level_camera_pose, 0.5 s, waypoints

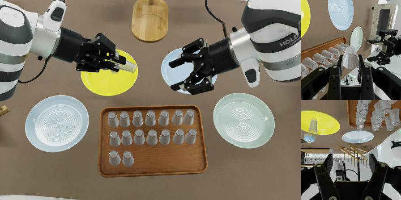R 73 653 433, -81 58 -3, 3 -2 -100, 67. L -67 646 465, 84 54 2, 54 -84 1, 33. Camera 850, 2 87 49, 100 -2 0
R518663358419558497503498400067 L483662366584554502554416501033

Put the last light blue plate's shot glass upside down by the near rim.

R516664372405531498502500400067 L498664372595531502531405500000
